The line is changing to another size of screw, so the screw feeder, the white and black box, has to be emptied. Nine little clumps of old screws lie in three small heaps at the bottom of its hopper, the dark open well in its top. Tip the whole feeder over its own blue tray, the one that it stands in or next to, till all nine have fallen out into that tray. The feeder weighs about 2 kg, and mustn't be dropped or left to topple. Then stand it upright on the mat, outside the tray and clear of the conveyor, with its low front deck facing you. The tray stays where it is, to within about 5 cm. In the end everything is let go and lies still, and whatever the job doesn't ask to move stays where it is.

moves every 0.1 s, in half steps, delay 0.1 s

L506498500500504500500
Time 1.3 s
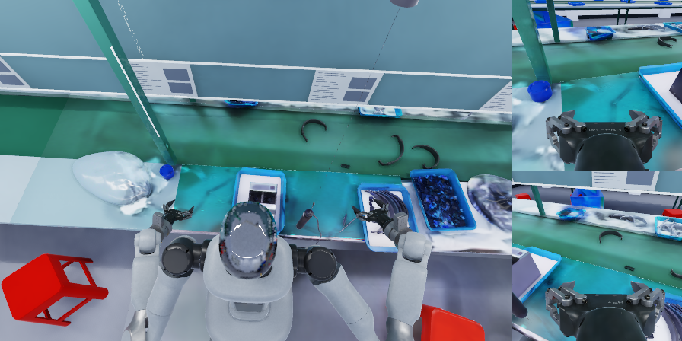C563 R617782357474558577595502530102e603746216 L417819369527557577595497469102e407771222

L514496503498510499500
L526494504496520500500e433474523
L534492507495524502500e412464532
L545492507495532502500
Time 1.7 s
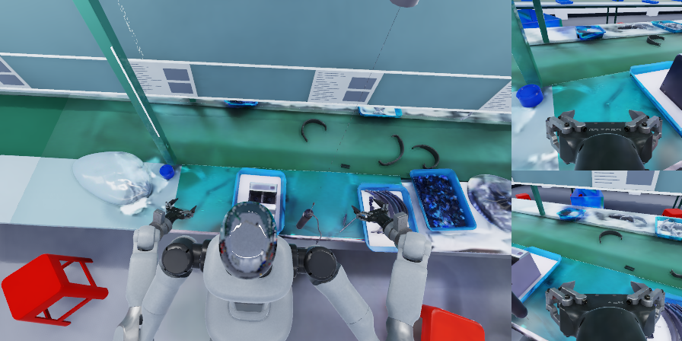C563 R617782357474558577595502530102e603746216 L423818370536559572591496458102e398768226

L555490509495536502500
L557488509496536505495
L564488508496538505495e404458580
L566488507496538505489e402448591
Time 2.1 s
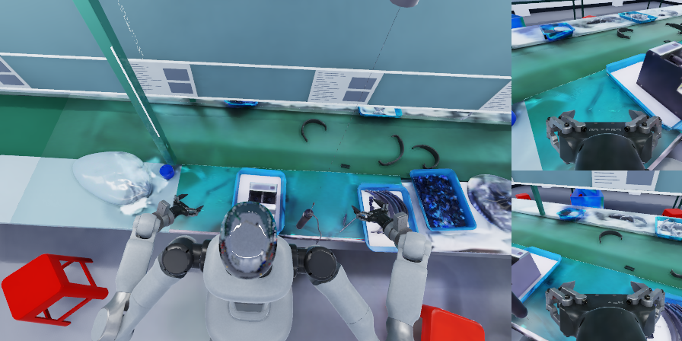C563 R617782357474558577595502530102e603746216 L436815372553562558576496435099e380763240

L565490504497538507491
L568488503497536507485
L568486503497534507489
L542490502498522506492e454452572
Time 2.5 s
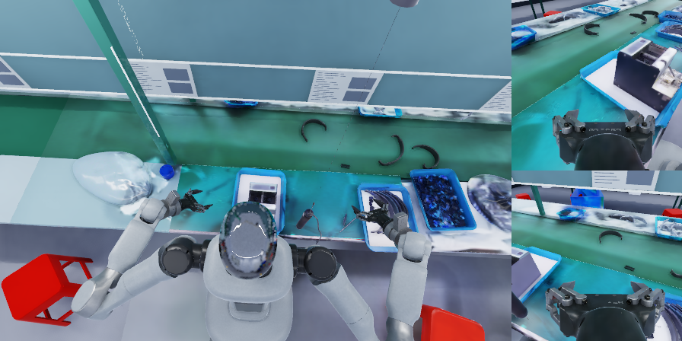C563 R617782357474558577595502530102e603746216 L450812372563566541557498418083e365755259

L541490499500520506488e459440578
L555490496501528509489
L546490497500522506492
L547488495499520508488
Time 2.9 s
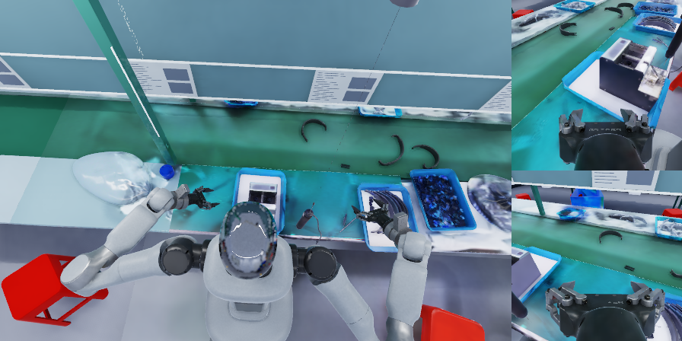C563 R617782357474558577595502530102e603746216 L459810372565569531543500410072e357744278

L559486493500526511490
L550486494501522509493
L549486491500522511491
L561484487499526513492
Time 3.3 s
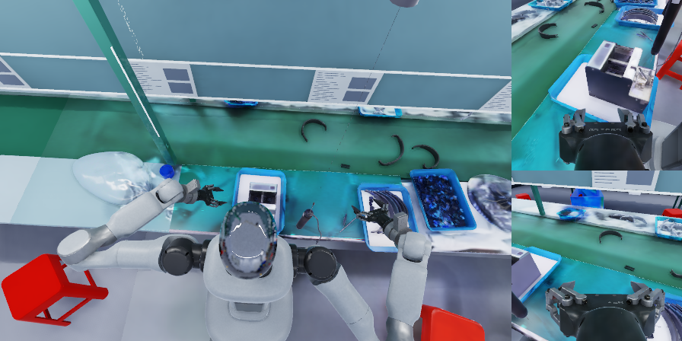C563 R617782357474558577595502530102e603746216 L470808370565574520529501404061e356732297

L550484492502522512494
L547486489501520513494
L560482485500522515495
L551486486501520513500
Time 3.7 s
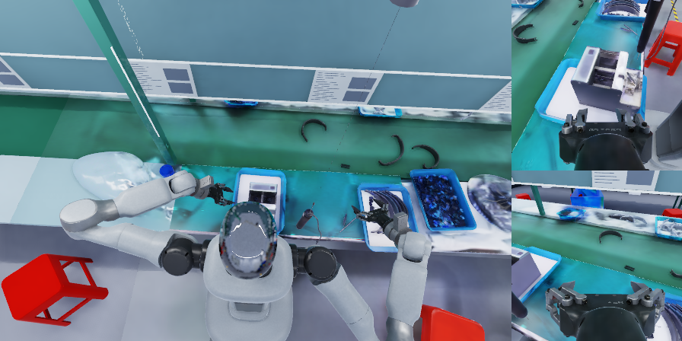C563 R617782357474558577595502530102e603746216 L483804367559580509511504401052e362713321

L543490484499516514500
L542492486498514516500
L540490492500516515500e575414570
L526494495500510511500e564422545
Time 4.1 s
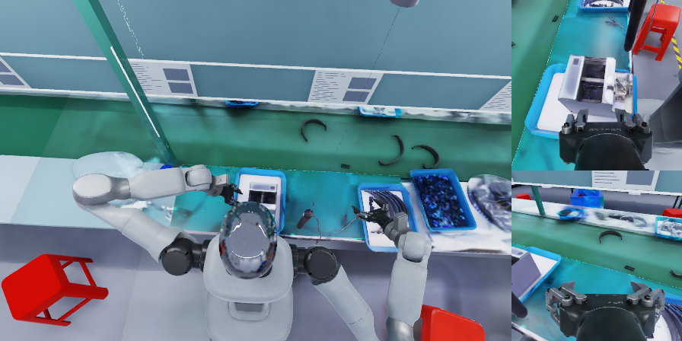C563 R617782357474558577595502530102e603746216 L491802364552585502501502400052e372701335

L517496500501506513500
L519500497499506514500
L520498499499508513500e568438529
L515500500501504509500e566434517
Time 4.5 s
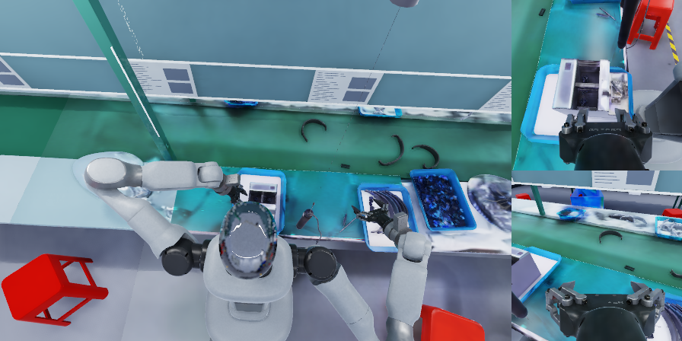C563 R617782357474558577595502530102e603746216 L495802362544590499495501400052e385689343

L509500504501504509500
L509500499501504509500
L507498503e547456501
L506502500499502508500e562446501
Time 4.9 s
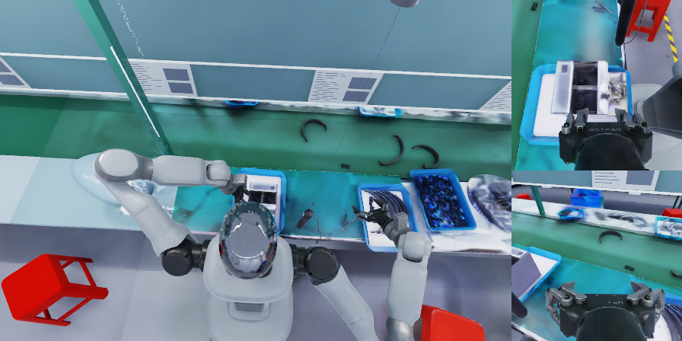C563 R617782357474558577595502530102e603746216 L497802362540592498493501400052e396680346

L503508503499502514500
L505506504501502509500
L503500503e532474495
Le523476492
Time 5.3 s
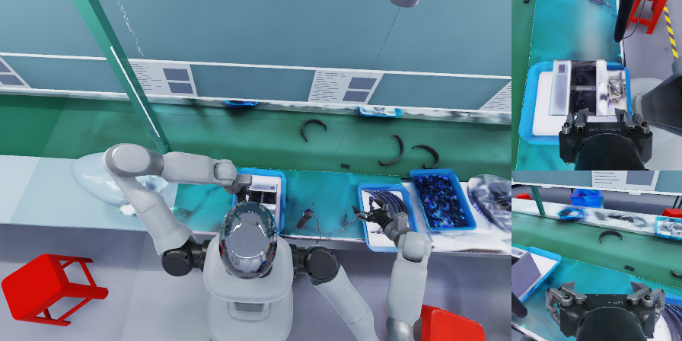C563 R617782357474558577595502530102e603746216 L498803362535594497492500400052e404673346

hold
hold
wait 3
L505512498
L508522497500502500500
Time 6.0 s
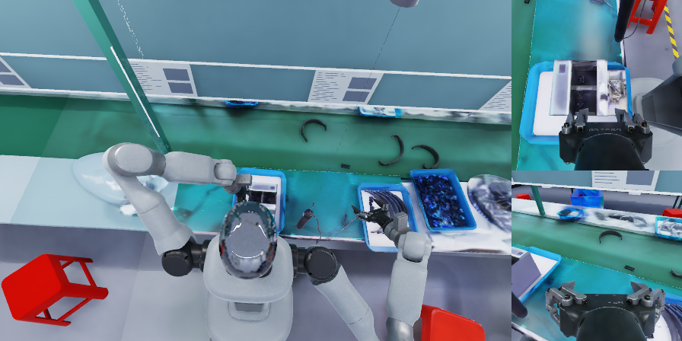C563 R617782357474558577595502530102e603746216 L498803362534594498492501400052e408671347

L515546495e550504530
L522560498500502500500e562512544
L520564499499502502483
L517554500499500502483
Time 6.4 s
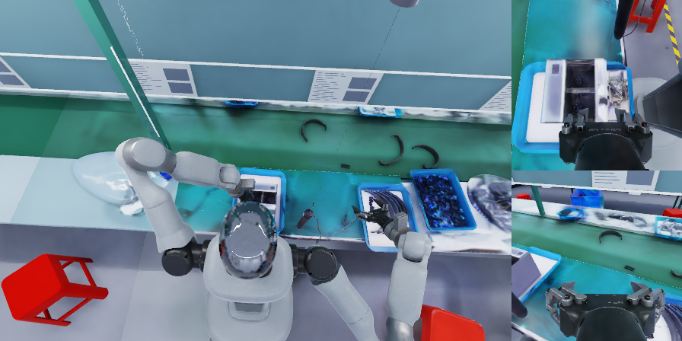C563 R617782357474558577595502530102e603746216 L501814361534594497490500400047e415674353

L516544502500500500488
L513526501
L510520502
L509520504
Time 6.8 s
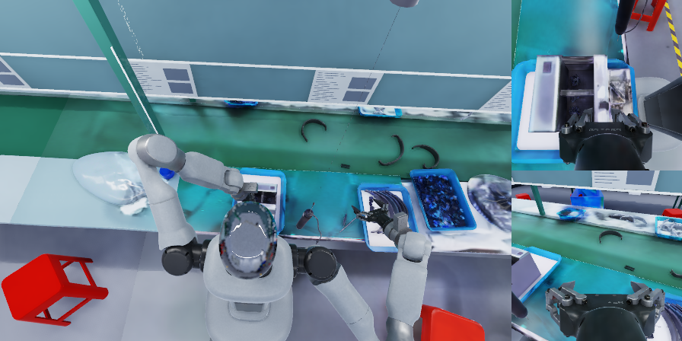C563 R617782357474558577595502530102e603746216 L504821361534594497490500400036e421679359

L508520501
L507516503
L507514503
L506510502e496516509
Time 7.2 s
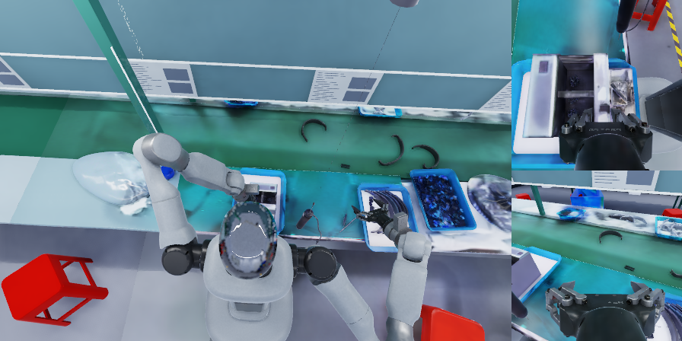C563 R617782357474558577595502530102e603746216 L505824361534594496490500400036e422681361

L506508502e494518510
L506510502
L506512502
L503508503
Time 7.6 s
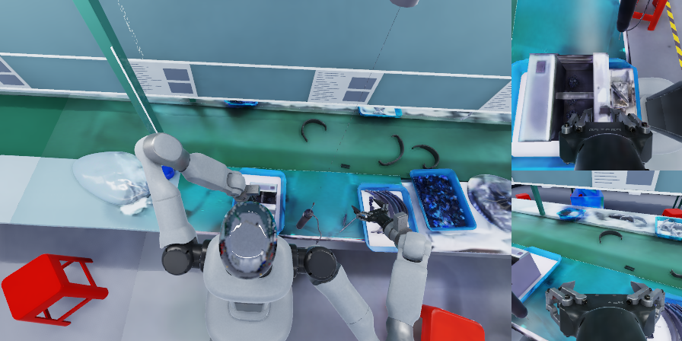C563 R617782357474558577595502530102e603746216 L506826361534594496490500400036e422684363

L503504503500500500464
L503502503500500500464
L502500501500500500474
L502500501500500500474
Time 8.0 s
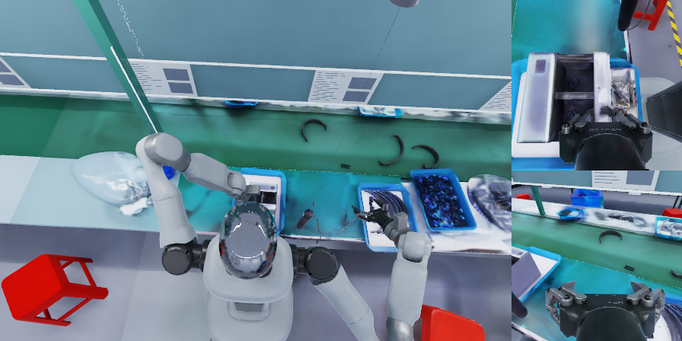C563 R617782357474558577595502530102e603746216 L506826361534594497490500400026e423684363

L502500501500500500474
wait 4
L503496503497500501490
L505492504496500505490
L510480508490500509490
L513470511487500512490
L518466514482498514490
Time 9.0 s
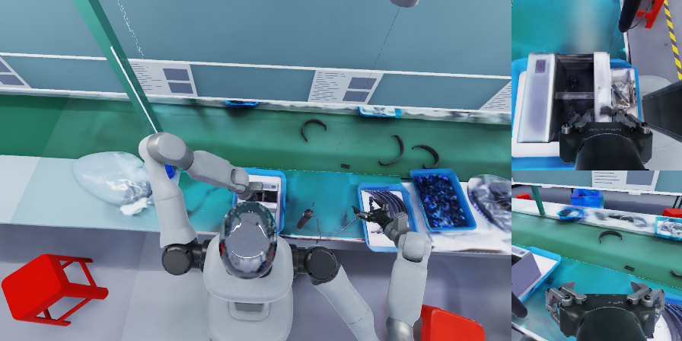C563 R617782357474558577595502530102e603746216 L507824362528596490490493401026e427683363

L524464516479498515490
L526464521477498515490
L527462519477496515490
L526464521476494512490e561500503
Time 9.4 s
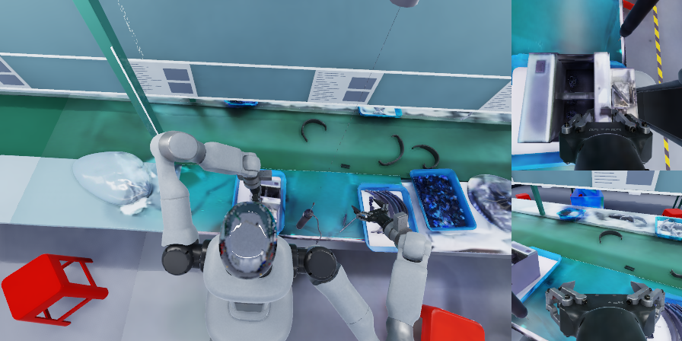C563 R617782357474558577595502530102e603746216 L510818365516596475494476403026e437682364

L527466519474494511490e561506504
L524468522473492509490
L521472523474490507490
L514472520474486501490
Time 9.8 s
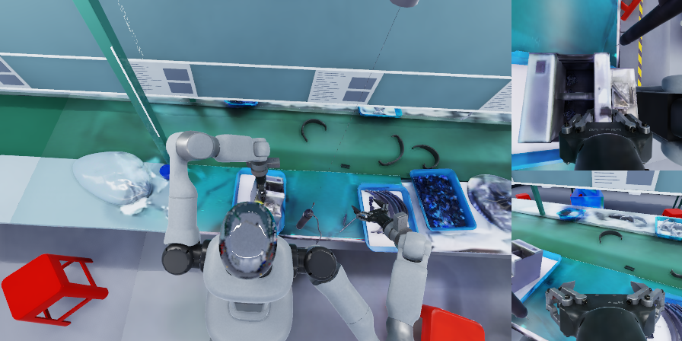C563 R617782357474558577595502530102e603746216 L513812369510590458501458409026e446685366

L506474517474484494490
L497472512477480489490
L495470513479476483490
L498464510479472481490
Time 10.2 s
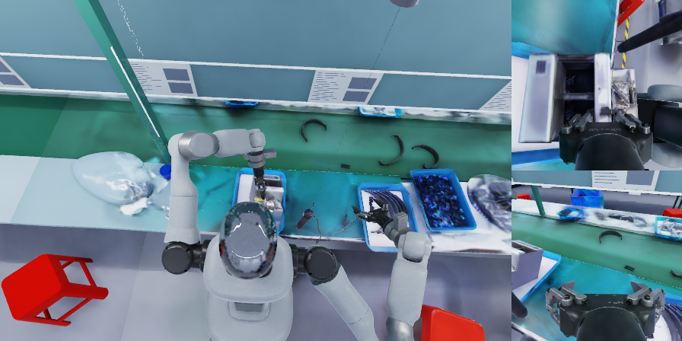C563 R617782357474558577595502530102e603746216 L511810371520582447509444417026e443690369

L503460508478470479490e449502499
L508458501480470479490e455494493
L507458498479468483490
L512458498480466486490
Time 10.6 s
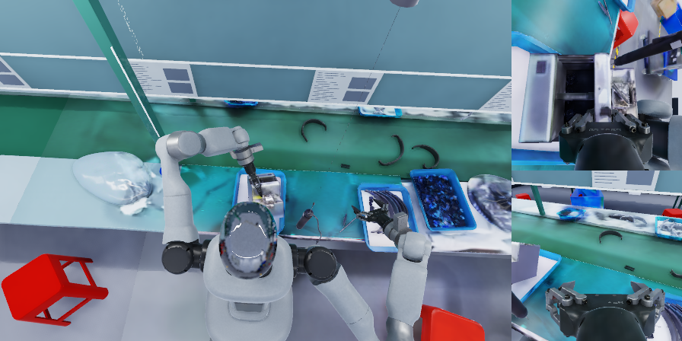C563 R617782357474558577595502530102e603746216 L510807372540572443520433429026e433692369

L516458498480466486490
L520456493479466488490e480480486
L524454494478466489490e495472485
L526450499480468490490
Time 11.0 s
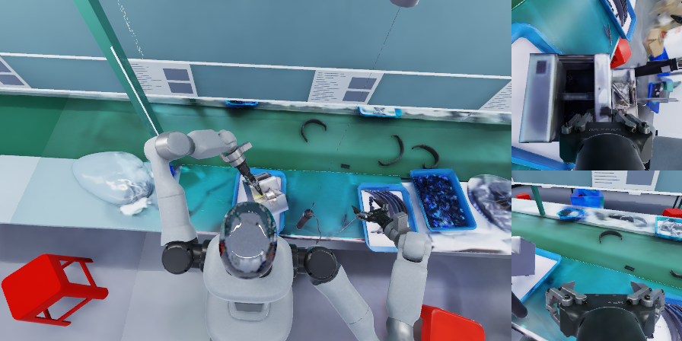C563 R617782357474558577595502530102e603746216 L511803372557563447533424445026e425691368

L526448504478466489490
L526438506478468485490e487476484
L526430506481472482490e495468481
L525430503488480482490
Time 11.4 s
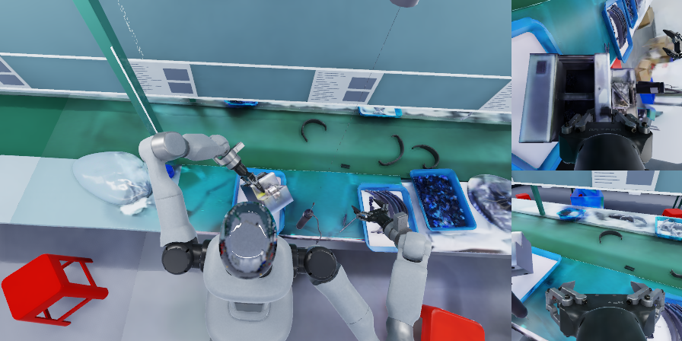C563 R617782357474558577595502530102e603746216 L513798374570554453541416463026e423688365

L525436503490486481490
L521450502495492485490e503484493
L520460504496496488490e511486494
L519464501497500490490
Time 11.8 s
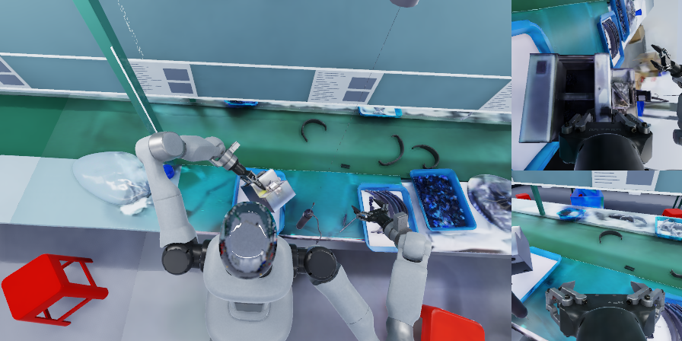C563 R617782357474558577595502530102e603746216 L513794374574550456539414468026e423686364

L520464504497498490490
L519466505499498491490
L519466505499498491490
L516472502498500493490
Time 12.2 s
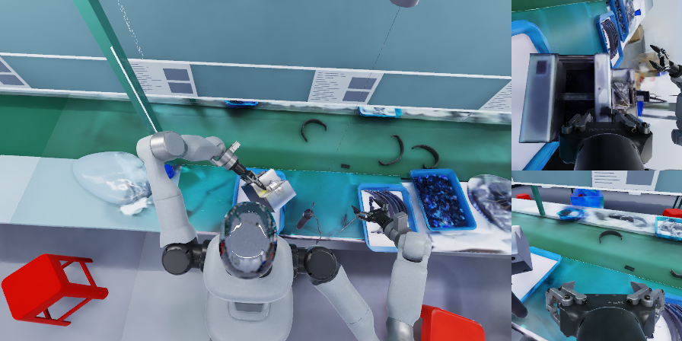C563 R617782357474558577595502530102e603746216 L514792374575549455538413469026e424685364

L510482502
L505490504
L501496503
L502496501
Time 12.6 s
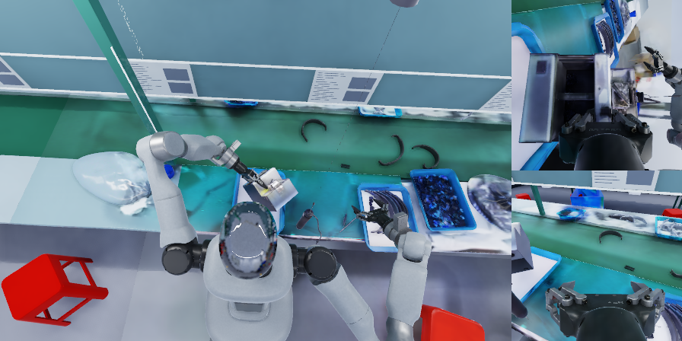C563 R617782357474558577595502530102e603746216 L515790374576547455536412469026e424685364

hold
hold
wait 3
L502496501498496495490
L502492501495494491490
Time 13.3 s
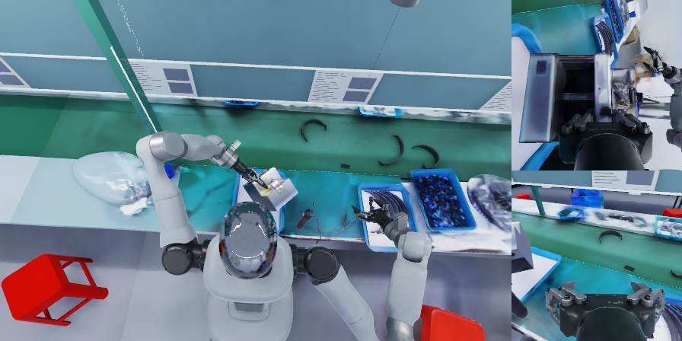C563 R617782357474558577595502530102e603746216 L516790374577546456536412469026e423686364

L503486499489490485490
L502484494485488479490e489524511
L504480495481486473490e486532514
L501482496481486473490
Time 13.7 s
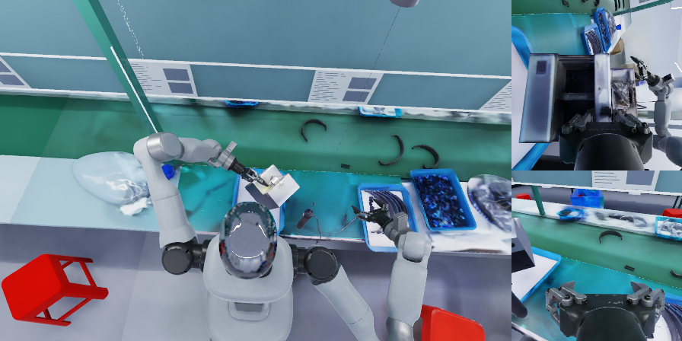C563 R617782357474558577595502530102e603746216 L517785375586530459523405480026e419690365

L499486497480486475490
L503482499479486472490
L509476495479486470490
L508476497479486470490e448572506
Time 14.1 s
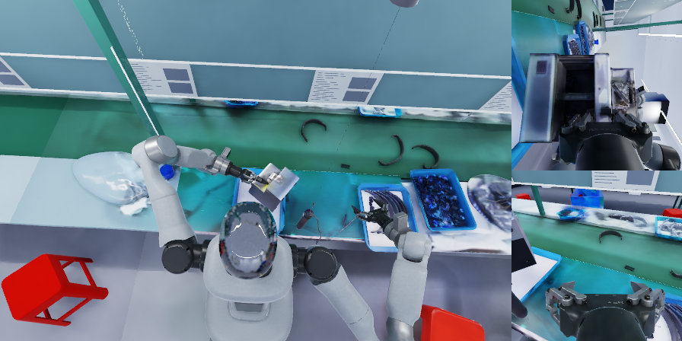C563 R617782357474558577595502530102e603746216 L517781376594507467506400496026e412701367

L508480497479488470490e444582501
L509480495479488470490
L509480495479488470490
L508478497479488470490e464586494
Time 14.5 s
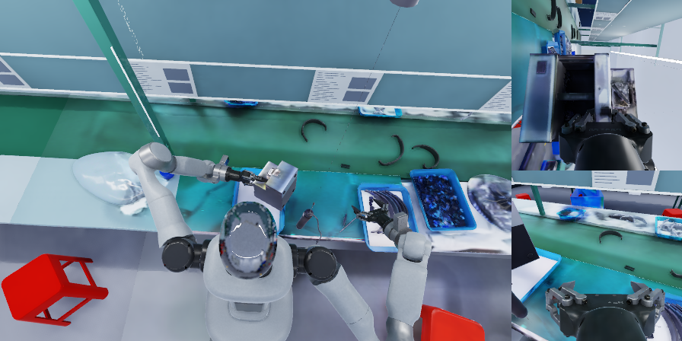C563 R617782357474558577595502530102e603746216 L518778377596484478486401509026e404716368

L509480493480490469490e461594491
L511484494479488470490
L513484494479488470490
L511480494480488469490e494582493
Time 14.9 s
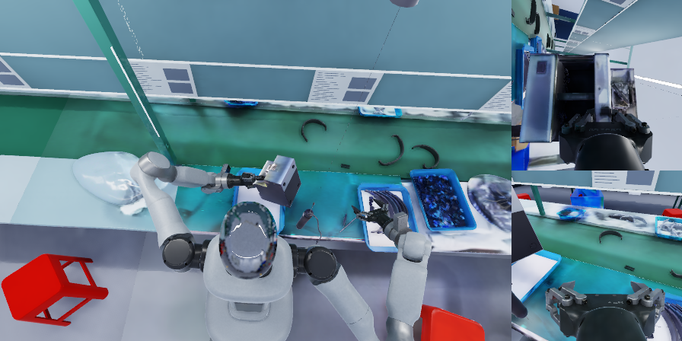C563 R617782357474558577595502530102e603746216 L519775380592463492465409519026e400732367

L513482488484492470490e494584489
L513486490484490474490
L510488491488492480490
L510488485493498484490
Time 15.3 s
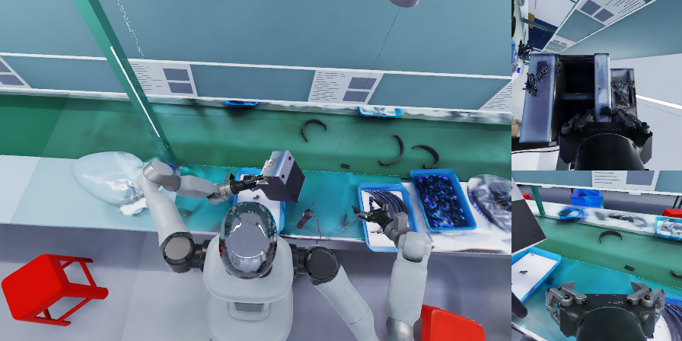C563 R617782357474558577595502530102e603746216 L520773382585447507447419524026e400744366

L512490475497504492490
L511494478499506497490
L508494480501506498490
L509496478501506498490
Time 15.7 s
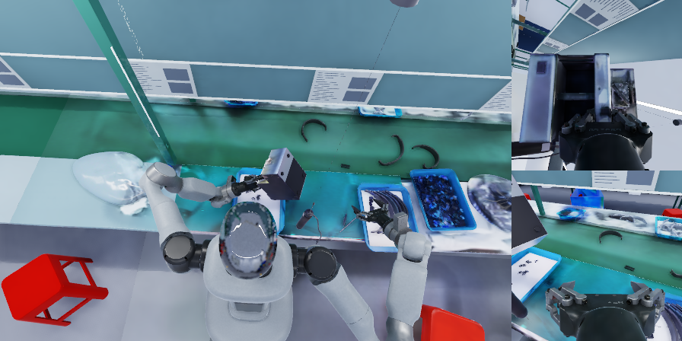C563 R617782357474558577595502530102e603746216 L521772381583445508445421525026e402746366

L508494480501506498490
L507496483
L504496489
L503496493
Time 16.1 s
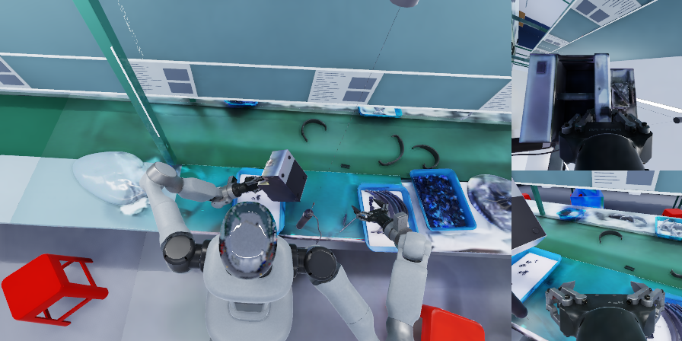C563 R617782357474558577595502530102e603746216 L522772379583444506445421526026e402747366

L501498496
hold
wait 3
L496502500502502505490
L491506501505502510490
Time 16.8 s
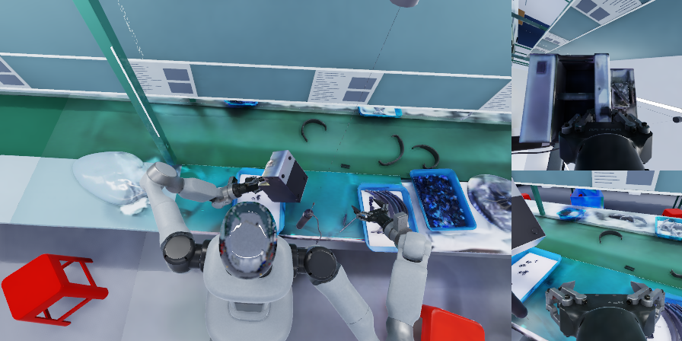C563 R617782357474558577595502530102e603746216 L522772379583444505445421526026e401745366

L479512505509504521490
L470518505511506528490e447454477
L461518506514506531490e441444470
L458516509515506532490
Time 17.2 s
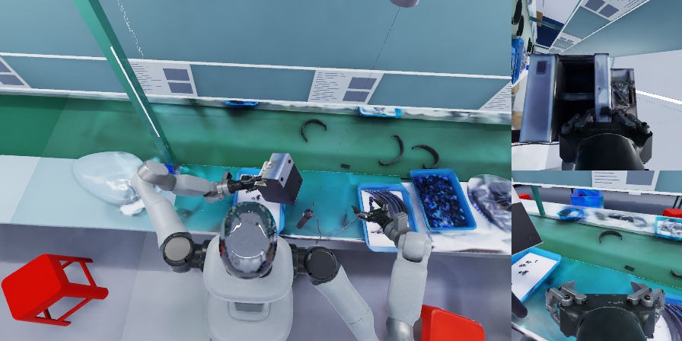C563 R617782357474558577595502530102e603746216 L516775379592460497461410522026e394736363

L453512510517506533490
L451514511519506533490
L445514513519504533490
L444512517520504531490
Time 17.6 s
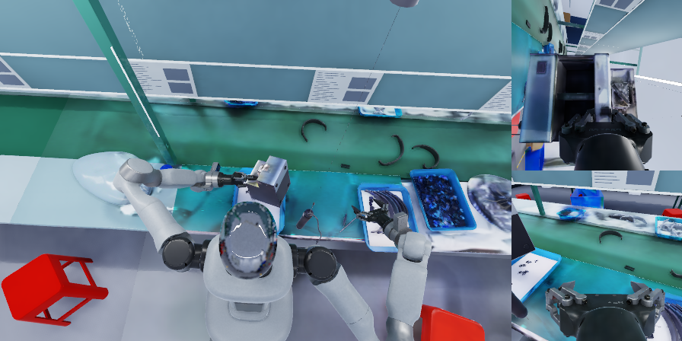C563 R617782357474558577595502530102e603746216 L507778379598484487485402509026e386723357

L442510516519506529490e483430472
L441512518519506529490e494426478
L439514523520504531490
L438514527520504531490
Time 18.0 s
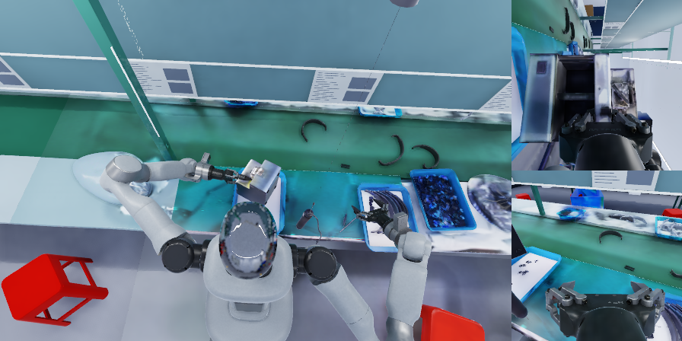C563 R617782357474558577595502530102e603746216 L497781380597508478507400495026e383709352

L436512526521504530490e508432480
L438510527521506528490e520428486
L439510525521508528490
L440510528519508527490
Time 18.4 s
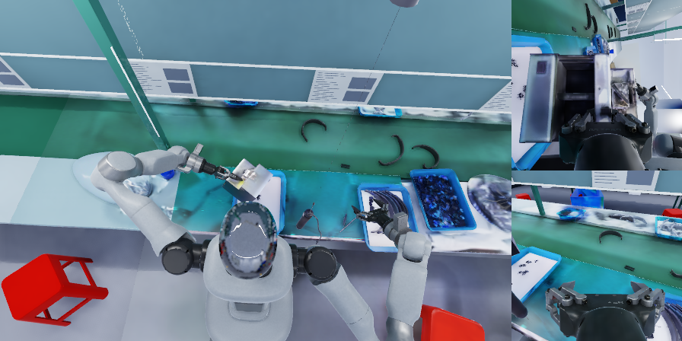C563 R617782357474558577595502530102e603746216 L485785381590533472527406479026e386696348

L440514528519508527490e533440493
L439518530521508528490e548434499
L439518530519510527490
L439518530519512527490
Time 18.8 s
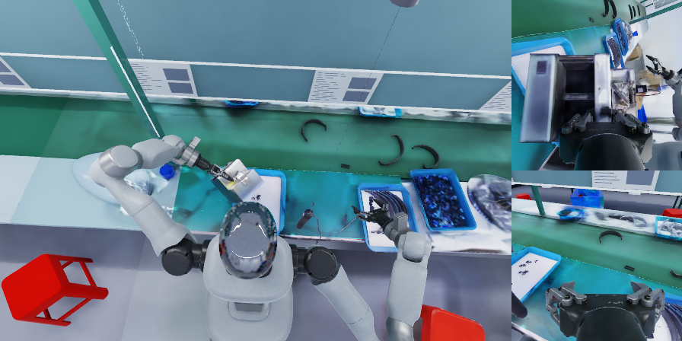C563 R617782357474558577595502530102e603746216 L474789382578554468542417463026e393685348

L441522530519514527490e553456508
L441524530518516526490e565456515
L460514525511508515490
L463516528510506513490
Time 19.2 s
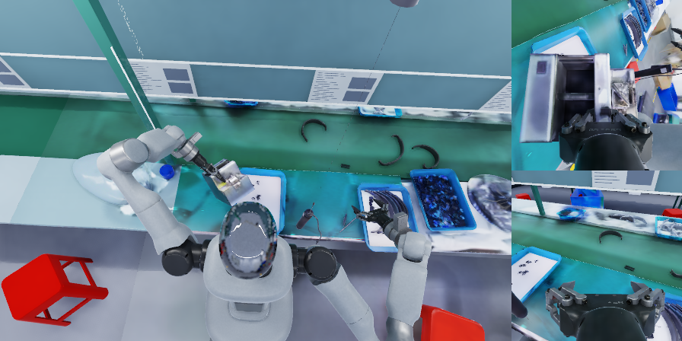C563 R617782357474558577595502530102e603746216 L465793384564568464548429449026e403678349

L463518528512510513490e550482515
L460524530513510516490e560480517
L469516524509502510490
L472514523506502507490
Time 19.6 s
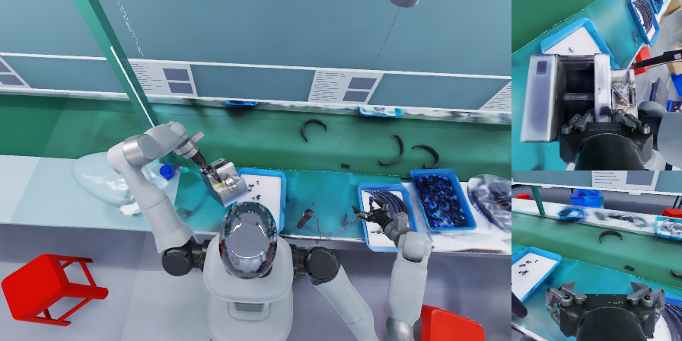C563 R617782357474558577595502530102e603746216 L461796385555575463548435441026e410675352

L472514523508504507490
L473516526508504507490e532496512
L476512527508504507490e534496511
L475512527506502507490
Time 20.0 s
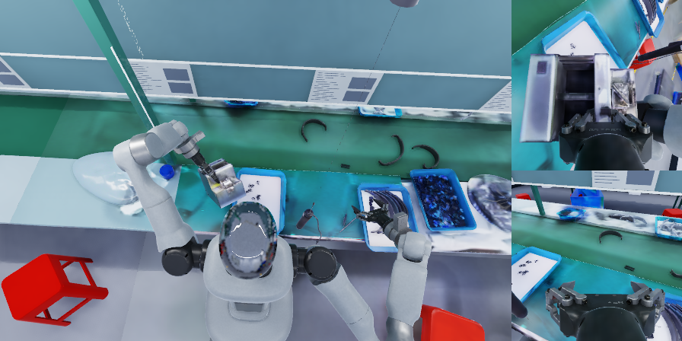C563 R617782357474558577595502530102e603746216 L459798385550577460546438437026e414675353

L471512525508502507490
L473514526508502507490
L475512525506502507490
L479508526507498505490
